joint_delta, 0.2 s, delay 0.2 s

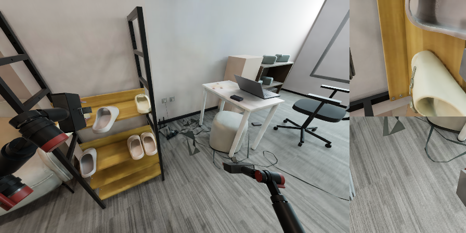R joints 112 -79 -87 -75 16 53 -8, 597 -384 546, 71 1 -71, 0 -100 -2, 70. L joints -138 -63 138 -131 3 111 32, 597 415 986, 87 24 -42, -41 -11 -91, 70. Torso joints 353. Base. Camera 102 -3 1270, 83 -1 -55, -2 -100 -1

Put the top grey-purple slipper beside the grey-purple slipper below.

B512496485
